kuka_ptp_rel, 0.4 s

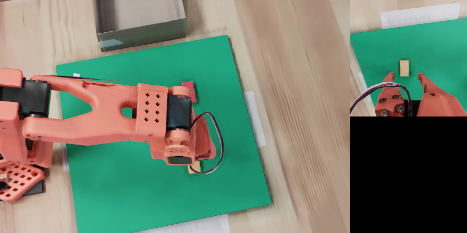R joints 12 12 3 73 9, 219 -50 45, 2 0 -100, -99 12 -2, 37. Camera 173 -204 664, 6 32 -95, 98 -19 0

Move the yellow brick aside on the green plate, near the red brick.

PTP_REL {A1 -0.06, A2 1.65, A3 -2.54, A4 2.19, A5 -0.24}
GRIP(39.0)
